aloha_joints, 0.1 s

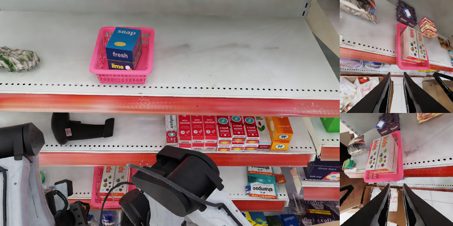R joints 49 156 62 51 18 47, 347 94 72, 68 32 -65, 6 -92 -39, 28. L joints 14 159 33 81 24 -10, 338 242 78, 72 -24 -65, 6 -91 41, 27. Camera -125 8 956, 69 -2 -72, -1 -100 2
[0.240, 2.768, 0.568, 1.409, 0.416, -0.177, 0.27, 0.862, 2.729, 1.080, 0.894, 0.312, 0.828, 0.28]

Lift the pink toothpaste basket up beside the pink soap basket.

[0.241, 2.762, 0.567, 1.416, 0.415, -0.181, 0.28, 0.862, 2.724, 1.081, 0.889, 0.318, 0.834, 0.28]
